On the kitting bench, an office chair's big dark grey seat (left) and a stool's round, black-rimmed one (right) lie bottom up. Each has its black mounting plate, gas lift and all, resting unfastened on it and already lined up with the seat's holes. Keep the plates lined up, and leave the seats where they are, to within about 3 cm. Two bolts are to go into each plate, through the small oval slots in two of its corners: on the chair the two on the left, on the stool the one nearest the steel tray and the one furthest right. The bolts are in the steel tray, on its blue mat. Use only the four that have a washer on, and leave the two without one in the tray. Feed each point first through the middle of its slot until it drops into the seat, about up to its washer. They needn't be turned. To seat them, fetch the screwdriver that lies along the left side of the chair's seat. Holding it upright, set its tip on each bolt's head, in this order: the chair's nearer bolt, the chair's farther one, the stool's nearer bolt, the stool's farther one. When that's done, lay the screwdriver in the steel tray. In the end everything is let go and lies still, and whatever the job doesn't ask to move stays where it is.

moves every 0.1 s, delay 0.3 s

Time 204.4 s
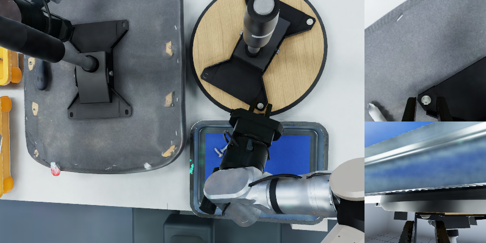C601 R511698247527563573406501534024e545618210 L386697298514598515587496451024e376619226

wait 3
R500500500499503502500e500499500
R500499500499511508500e500499501
R498497499499521515500e500499501
R496495498498528520500e500498502
R493493496498531522500e500497502
R491491495498531522500e500498502
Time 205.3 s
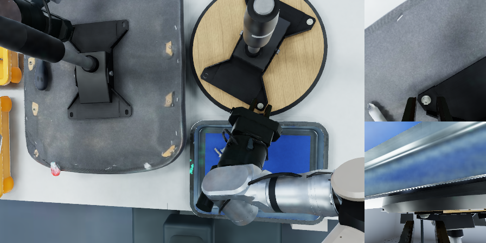C601 R511698247529567568411493545024e545618210 L386697298514598515587496451024e376619226

R489491494498529520500e500498502
R490492495498523515500e500499501
R493495496499514509500e499500501
R497498498500505503500e499500500
